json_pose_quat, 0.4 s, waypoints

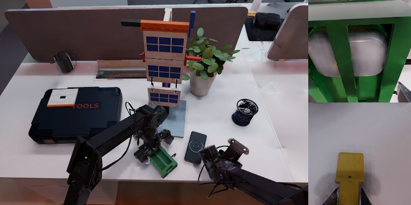R 332 -274 28, 57 -53 -63, -66 -75 2, 20. L 334 24 32, -20 -17 -96, 68 -73 -1, 87. Camera 4 -4 815, 61 6 -79, 5 -100 -3
{"right": {"position": [0.332, -0.274, 0.028], "rotation": [0.163, 0.845, -0.316, 0.399], "gripper": 0.020}, "left": {"position": [0.334, 0.024, 0.032], "rotation": [0.045, 0.922, 0.362, -0.126], "gripper": 0.087}}

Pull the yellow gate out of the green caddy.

{"right": {"position": [0.331, -0.285, 0.015], "rotation": [0.197, 0.841, -0.302, 0.403], "gripper": 0.000}, "left": {"rotation": [0.044, 0.922, 0.363, -0.126], "gripper": 0.088}}
